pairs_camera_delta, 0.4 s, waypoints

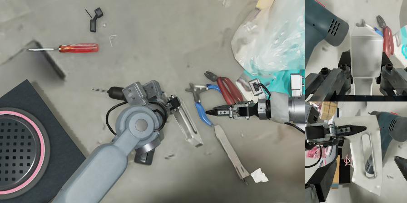R 161 25 1174, -93 3 36, 36 -10 93, 83. L 61 0 1209, 32 -18 93, 82 -44 -37, 22. Camera 1336, 0 -23 -97

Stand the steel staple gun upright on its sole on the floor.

R: position x=+42 y=-13 z=-30 rotation rx=+0.0 ry=-0.3 rz=+0.0 grip=+1 | L: position x=+10 y=+13 z=+13 rotation rx=-2.7 ry=-3.1 rz=+1.9 grip=-22
